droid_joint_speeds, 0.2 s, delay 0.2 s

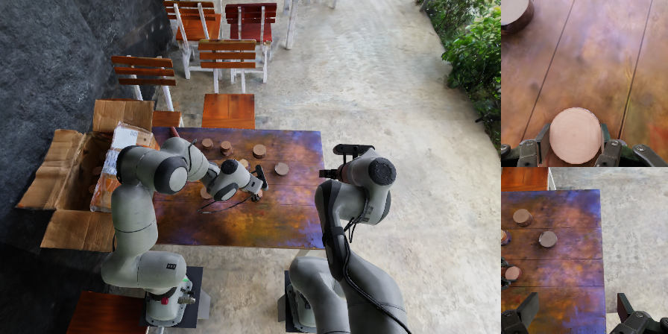R joints -6 -63 -6 -163 -1 126 -9, 350 -345 385, 46 -1 -89, 0 -100 1, 88. L joints 0 32 -29 -137 28 180 21, 434 -60 15, 11 -34 -94, -95 -31 0, 56. Camera -149 -35 1277, 50 1 -86, 4 -100 1

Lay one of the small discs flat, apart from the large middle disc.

[0.00, 0.00, 0.00, 0.00, 0.00, 0.00, 0.00, 0.00, 0.01, 0.00, -0.02, 0.01, -0.01, -0.04, 0.00, 0.01]
